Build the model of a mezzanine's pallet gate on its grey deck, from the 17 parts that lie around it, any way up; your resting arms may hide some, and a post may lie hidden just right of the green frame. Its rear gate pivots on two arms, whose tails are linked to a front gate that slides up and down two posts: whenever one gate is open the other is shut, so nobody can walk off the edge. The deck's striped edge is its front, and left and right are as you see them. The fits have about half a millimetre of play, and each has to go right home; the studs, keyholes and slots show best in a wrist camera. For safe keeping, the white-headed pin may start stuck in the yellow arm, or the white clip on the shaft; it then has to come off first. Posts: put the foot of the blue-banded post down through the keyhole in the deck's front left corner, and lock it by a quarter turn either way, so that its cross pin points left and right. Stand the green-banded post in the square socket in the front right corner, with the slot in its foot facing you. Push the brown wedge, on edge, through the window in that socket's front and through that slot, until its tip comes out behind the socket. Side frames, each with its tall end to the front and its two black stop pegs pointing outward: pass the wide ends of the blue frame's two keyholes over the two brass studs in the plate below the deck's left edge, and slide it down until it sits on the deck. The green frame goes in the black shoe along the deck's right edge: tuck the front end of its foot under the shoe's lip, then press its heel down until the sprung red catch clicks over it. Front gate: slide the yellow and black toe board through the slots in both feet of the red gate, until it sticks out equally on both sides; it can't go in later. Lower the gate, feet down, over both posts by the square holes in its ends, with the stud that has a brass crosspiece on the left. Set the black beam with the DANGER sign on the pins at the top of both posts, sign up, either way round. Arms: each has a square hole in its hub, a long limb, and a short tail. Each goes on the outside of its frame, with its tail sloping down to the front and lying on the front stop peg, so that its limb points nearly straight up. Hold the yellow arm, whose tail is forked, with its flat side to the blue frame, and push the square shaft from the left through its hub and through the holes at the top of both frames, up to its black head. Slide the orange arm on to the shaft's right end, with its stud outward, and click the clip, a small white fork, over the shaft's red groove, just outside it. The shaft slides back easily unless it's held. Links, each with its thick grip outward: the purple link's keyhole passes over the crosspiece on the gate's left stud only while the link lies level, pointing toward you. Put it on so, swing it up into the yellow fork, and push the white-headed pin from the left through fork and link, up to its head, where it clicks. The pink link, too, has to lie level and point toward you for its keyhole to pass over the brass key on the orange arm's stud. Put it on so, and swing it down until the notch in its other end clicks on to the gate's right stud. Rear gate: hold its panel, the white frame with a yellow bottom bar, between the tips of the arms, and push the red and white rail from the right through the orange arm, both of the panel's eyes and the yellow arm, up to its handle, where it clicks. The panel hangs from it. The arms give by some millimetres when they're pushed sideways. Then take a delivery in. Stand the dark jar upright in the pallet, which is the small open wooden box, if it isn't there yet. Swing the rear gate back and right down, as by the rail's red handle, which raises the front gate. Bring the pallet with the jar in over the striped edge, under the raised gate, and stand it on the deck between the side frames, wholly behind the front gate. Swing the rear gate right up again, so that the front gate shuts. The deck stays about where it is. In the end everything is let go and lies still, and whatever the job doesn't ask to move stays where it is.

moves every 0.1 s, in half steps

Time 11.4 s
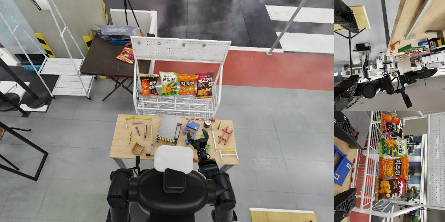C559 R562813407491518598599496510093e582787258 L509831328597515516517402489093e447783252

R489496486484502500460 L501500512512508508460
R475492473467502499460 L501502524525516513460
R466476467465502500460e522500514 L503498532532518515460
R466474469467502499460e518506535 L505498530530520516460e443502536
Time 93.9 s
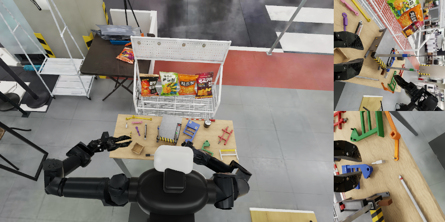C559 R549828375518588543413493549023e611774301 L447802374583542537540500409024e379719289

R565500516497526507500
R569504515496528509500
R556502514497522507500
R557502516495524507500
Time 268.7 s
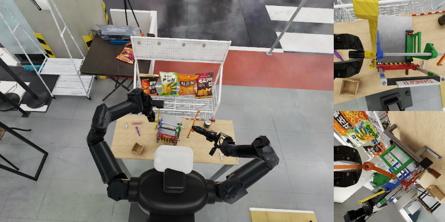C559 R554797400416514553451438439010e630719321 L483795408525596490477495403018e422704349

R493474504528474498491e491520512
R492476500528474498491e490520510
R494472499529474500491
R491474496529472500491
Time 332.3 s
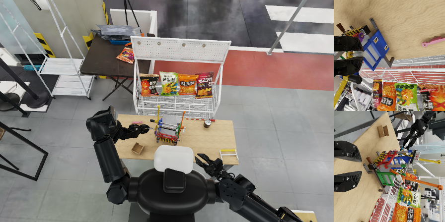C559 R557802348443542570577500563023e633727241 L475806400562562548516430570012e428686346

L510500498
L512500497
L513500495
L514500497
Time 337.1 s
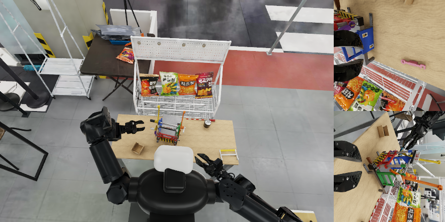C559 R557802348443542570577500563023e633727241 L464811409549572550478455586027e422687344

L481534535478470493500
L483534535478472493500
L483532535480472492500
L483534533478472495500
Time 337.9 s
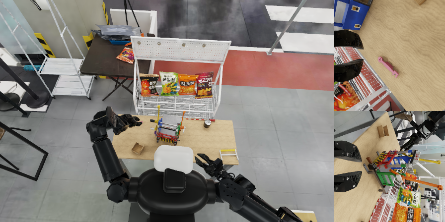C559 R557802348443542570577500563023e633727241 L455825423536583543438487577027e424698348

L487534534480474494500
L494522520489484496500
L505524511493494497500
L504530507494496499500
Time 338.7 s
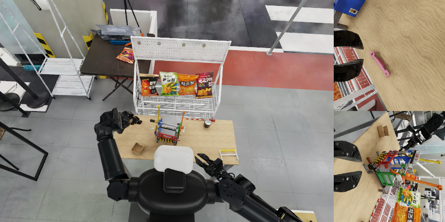C559 R557802348443542570577500563023e633727241 L453834430533586539426498567027e429709352

L505516503
L502518502496498499500
L507516503
L504512501
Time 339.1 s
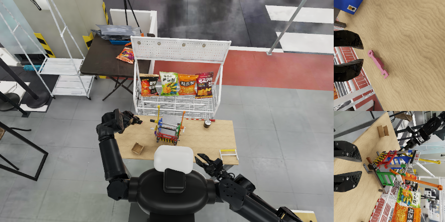C559 R557802348443542570577500563023e633727241 L453837432533586538425499566027e430712352

L503508497
L503504497
L503502497
L503502497
L503502497
L503502497
L503502497
L503502497
L503502497
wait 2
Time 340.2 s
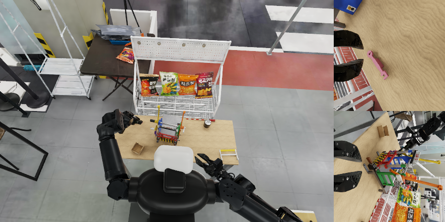C559 R557802348443542570577500563023e633727241 L453838431533587538425500567027e430713353

hold
L502516500500498500515
L502526500500500500515
L500526500500500500512
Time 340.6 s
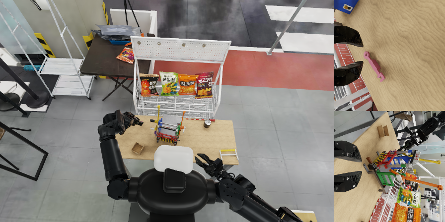C559 R557802348443542570577500563023e633727241 L454841431533587537425500566039e431716353

L501518504500500498505
L503514505
L501514506
L500510502
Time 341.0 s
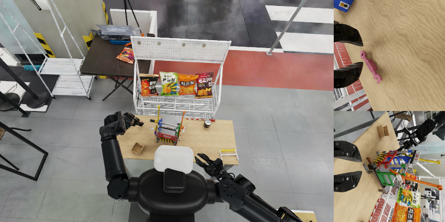C559 R557802348443542570577500563023e633727241 L454844431534587537425501566041e432720353

L502510502
L503510505
L503512505
L501508504
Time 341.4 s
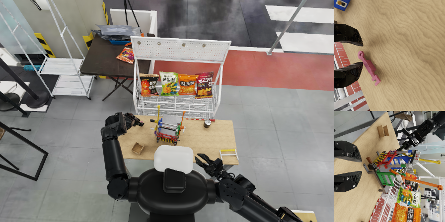C559 R557802348443542570577500563023e633727241 L455846432534586537425501566041e433722353

hold
Le491502496
Le491502496
L497498503
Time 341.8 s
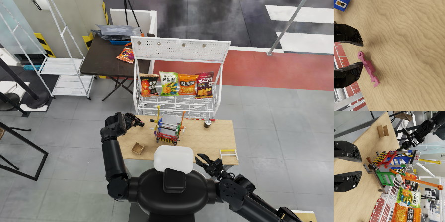C559 R557802348443542570577500563023e633727241 L455846432534587537425501567041e432723353

L497498503
L495500503
L494500501
L496498501
L497498503
L497498503
L497498503
L497498503
L497498503
L497498503
L497498503
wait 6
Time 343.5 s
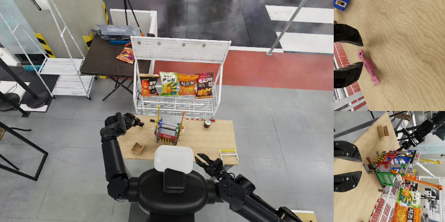C559 R557802348443542570577500563023e633727241 L455846432534587537425501566041e432723352

L500500500502500500460
L500500500502500500460
L502502498500502500468
L501504496498502500482
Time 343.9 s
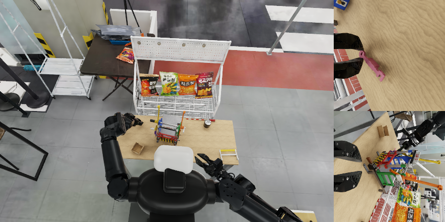C559 R557802348443542570577500563023e633727241 L454846433534586538425500567020e432723352

L501502496498500500482
L502502498500500500482
L503504497
L503504497
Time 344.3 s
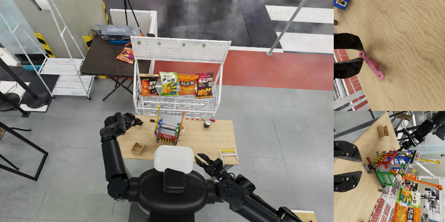C559 R557802348443542570577500563023e633727241 L454846433534586538425500567020e432723352

L503504495
L501502496
L503502495
L501504496
L502504498
L502502498
L501502496
L502502498
L502504498
L502502498
L503502495
L503502495
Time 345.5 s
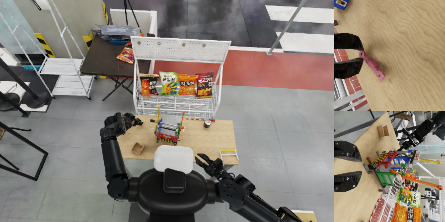C559 R557802348443542570577500563023e633727241 L454846433534586538425500566020e432723352

L502504498
L502504498
L502502498
L503502495
L503502495
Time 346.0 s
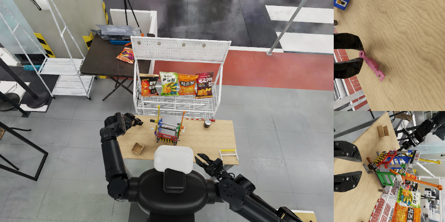C559 R557802348443542570577500563023e633727241 L454846433534586538425500567020e431722352

L501504496
L502504498
hold
L502502498
L502502498
L502502498
L502472481
L501442467
L500452482
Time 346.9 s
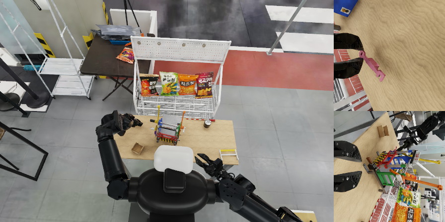C559 R557802348443542570577500563023e633727241 L454840429534586537425500567020e428715352

L500478502
hold
L501504496
L501504496
L501504496
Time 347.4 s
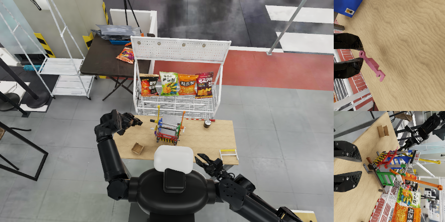C559 R557802348443542570577500563023e633727241 L454839429534586538425500567020e428713352

L502502498
hold
hold
R493500504496500511510 L514492472493496495490
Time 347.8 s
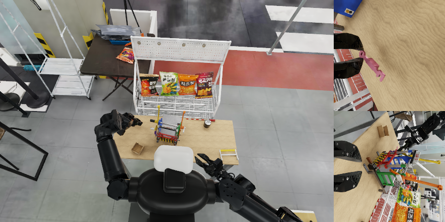C559 R557802348442541570577501563023e633727242 L455839427534586537425501566020e427712351

R485500506490500521510 L529482446487492489490
R481502506491500523508 L532476441487490487490
R479500507493500522500 L531470448487490487490
R481502506491498525500 L537470446484488485490
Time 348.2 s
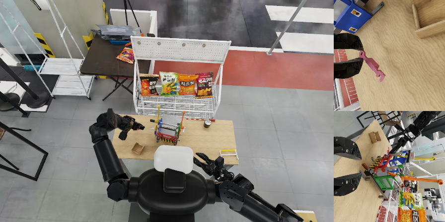C559 R554802349437536568576516562032e634730245 L460836416539587531422513561020e424707350

R481502506491498523500 L536470451484488485490
R483504508491500523500e512514536 L537470448484490485490
R479502507489500525500e510516535 L539470448484488483490
R481504504490498521500 L537472455486488485490
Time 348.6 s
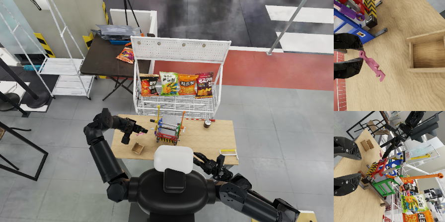C559 R549802350430529565571537560032e636734251 L469830404547585524419530551020e419701347

R479500507491498523500 L537472455484490485490
R479500509490498527500 L540468452482488484490
R483502506493500522500e475546479 L538470461486490485490
R481502508493500522500e465556465 L539472462486490485490
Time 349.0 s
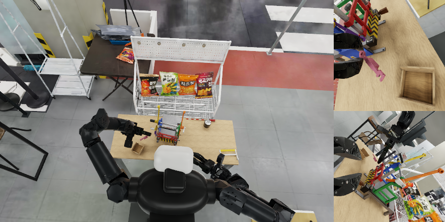C559 R545802350425520562562553558032e633741251 L476825394554582518420544540020e415699344

R480500511490502527500 L544470457481486482490
R484498512492500520500 L537474465484490485490
R482500510491500523500e447560465 L538472467484490485490
R480498513490500529500e429574461 L547466463481486482490
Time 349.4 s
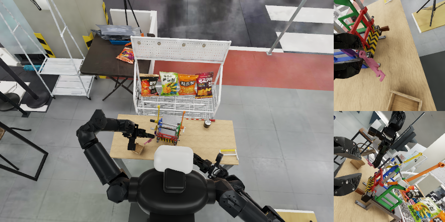C559 R540803351421511560551567554032e624752245 L484820386562577513423558526020e413698342

R489498515493502522500 L536472471487492487490
R489498517493502522500 L537472475486492485490
R478500511488500529500e438556488 L549466472481486480490
R483502508492502520500e441546485 L536476477485490487490
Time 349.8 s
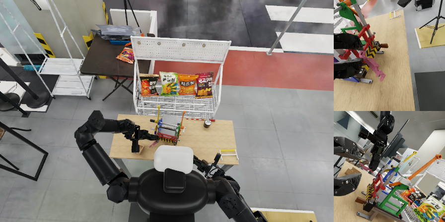C559 R536803353420501560538579548032e613763241 L492815380569571509428568513020e411698341

R487498513492502520500 L536476477485490487490
R480498513488500529500 L548466475479486480490
R474502510486500536500e429552504 L557462473476486477490
R474502512486500536500e425552505 L557462479476484477490
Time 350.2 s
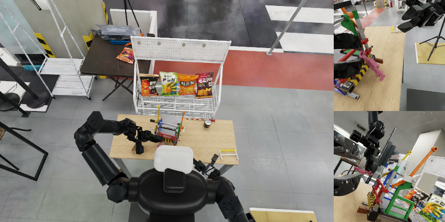C559 R532803354421489560519589541032e602771241 L502808376578563507438578495020e410700341

R477500516485500534500 L558462483476484477490
R477498517487502534500 L558462485476484477490
R483502508492500520500e444528507 L535478492487492487490
R485502507492500518500 L532480497487494489490
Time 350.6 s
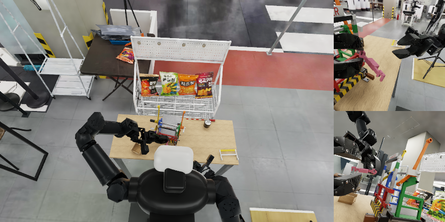C559 R527803356424479562501594533032e591778243 L511803373584553506449583479020e410702341

R491498512493502522500 L535476502485490487490
R486500509493500522500e454520513 L538474504487490487490
R489502505494500512500e456516506 L523486501492496492490
R492498512497502507500 L510494500
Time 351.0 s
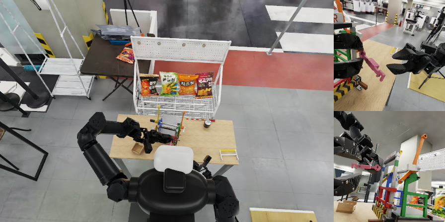C559 R525803357427473563489595529032e583781244 L516799373588548507456585470020e411704342

R489496515497500507500
R483494514496500509500
R484494512498500509500e472510511
R485496507497498507500e471510509
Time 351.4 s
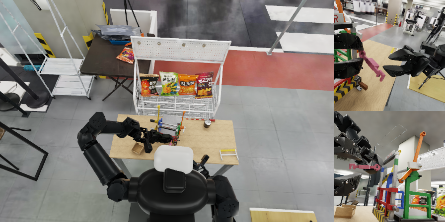C559 R522802359429470563484595526032e579783246 L517799374588548507456585470020e411704342

R490496510497500505500
R492498512499502504500
R492496510499500506500
R493498506
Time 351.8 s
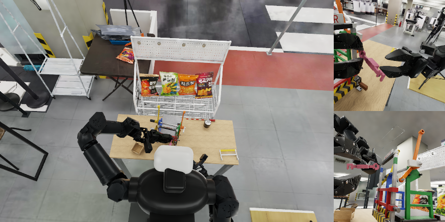C559 R520802361430469564481595525032e577784247 L517799374588547507456585470020e411704342

R497498503
hold
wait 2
R491494512498502500500
R486490520498504498500
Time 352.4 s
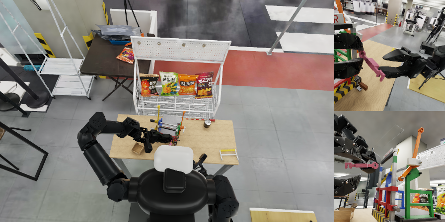C559 R519801363430470565481595524032e576784248 L517799374588547507456585470020e411704342

R486486518
R489490515
R489492513498500500500
R491492512
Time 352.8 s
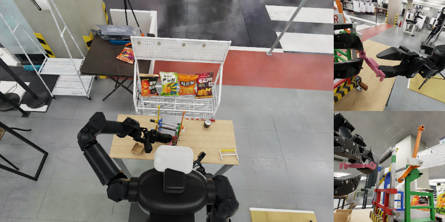C559 R517800365431471566482596523032e573785249 L517799374588547507456585470020e411704342

R493494506
R494494508
R492494508
R490494510
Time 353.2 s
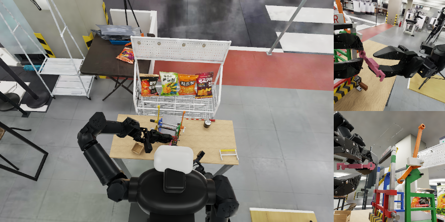C559 R515799367431471566482596523032e572785250 L517799374588547507456585470020e411704342

R493496506
R497496503
hold
hold
hold
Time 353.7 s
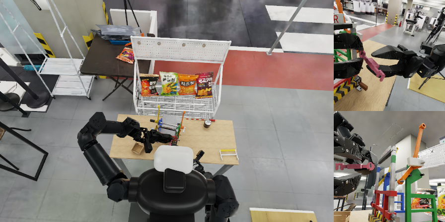C559 R515799367431471566482596523032e572786251 L517799374588547507456585470020e411704342

R500500500500500500468
R500500500500500500468
R500500500500500500477
R500500500500500500491
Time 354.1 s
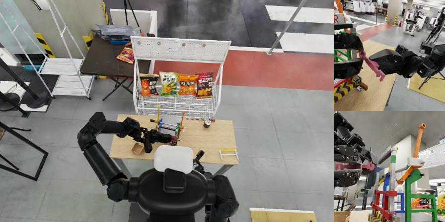C559 R515799367431471566481595523010e572786251 L517799374588547507456585470020e411704342

R500500500500500500491
R500500500500500500491
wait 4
L500500498500500500516
L500500498500500500516
L500500500500500500513
L498500500500500500506
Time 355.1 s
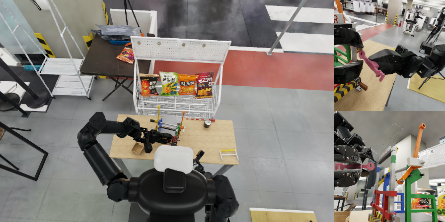C559 R515799367431471566481595523010e572786251 L517799374588547506456585470033e411704342

hold
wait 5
L490496500
L484490500
L473486500
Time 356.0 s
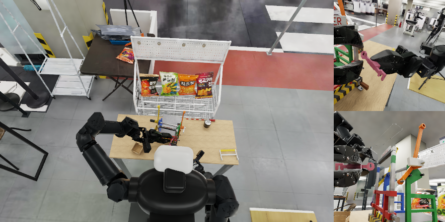C559 R515799367431471566481595523010e572786251 L514797374588547507457585470034e409703341

L466482495
L456478496
L452476497
R528494498500500498491 L455488500491492498500
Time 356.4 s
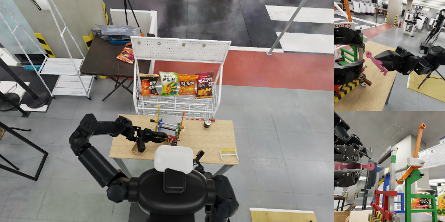C559 R515799367431471566481595523011e572786251 L507793373588547506457585470034e404701336

R558486495497500495491 L459500501483486496500
R569488497496500493491 L463510500481486496500
R568490493489498488490 L461510501481484496500
R570490490484498483490 L457510500478482495500
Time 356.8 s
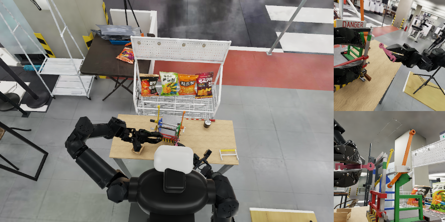C559 R528795367428479566486598516011e580783248 L498793373589544510465581453034e400702332

R559490491488498484490e560478482 L465510500483486496500
R557492489486498483490e568474484 L461512501478484495500
R562492486478496476490 L453510501473480492500
R571488486478494474490 L443516503472478494500e470522468
